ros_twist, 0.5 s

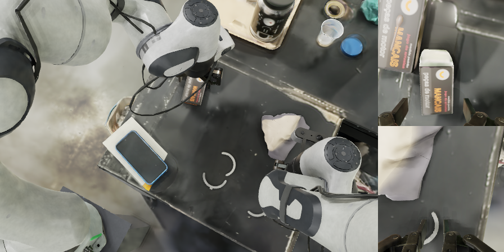R 401 -219 16, 2 -2 -100, 16 -99 2, 28. L 510 146 70, 0 0 -100, 24 -97 0, 82. Camera 159 -15 1009, 23 12 -97, 46 -89 0

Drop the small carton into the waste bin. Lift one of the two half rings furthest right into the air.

right_twist: {linear: {x: 0.001, y: 0.001, z: 0.000}, angular: {x: 0.00, y: 0.00, z: -0.01}}
right_gripper: {position: 0.028}
left_twist: {linear: {x: 0.000, y: 0.000, z: 0.001}, angular: {x: 0.00, y: 0.00, z: 0.00}}
left_gripper: {position: 0.082}
